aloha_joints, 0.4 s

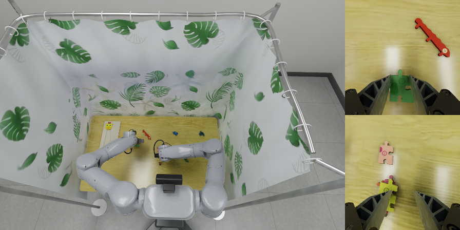R joints -16 -76 -21 -97 144 3 -67, 343 54 50, 24 4 -97, 15 -99 -1, 35. L joints 18 -31 14 -94 -123 29 41, 443 277 46, 30 2 -95, 4 -100 0, 29. Camera -84 -14 1407, 50 1 -87, 3 -100 0
[0.318, -0.534, 0.248, -1.634, -2.147, 0.515, 0.711, 0.37, -0.279, -1.327, -0.364, -1.697, 2.517, 0.044, -1.161, 0.45]

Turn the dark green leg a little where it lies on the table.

[0.318, -0.534, 0.248, -1.634, -2.147, 0.515, 0.711, 0.28, -0.213, -1.146, -0.430, -1.827, 2.433, 0.180, -1.056, 0.44]
